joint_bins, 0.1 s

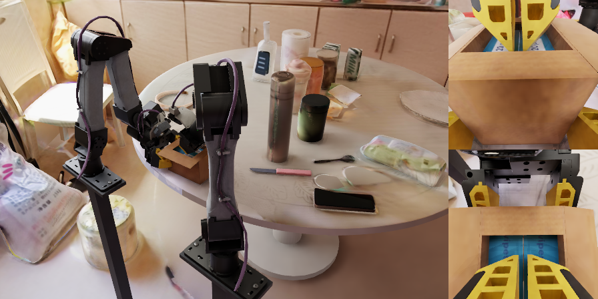R joints 47 97 61 -31 -25 -43, 203 61 83, -6 55 -83, 100 10 0, 3. L joints 1 103 18 14 77 71, 199 104 33, 10 -97 -20, -100 -10 1, 72. Camera -427 -637 730, 61 54 -57, 66 -75 0

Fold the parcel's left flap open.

128 128 128 128 128 128 7 128 128 128 128 128 128 154
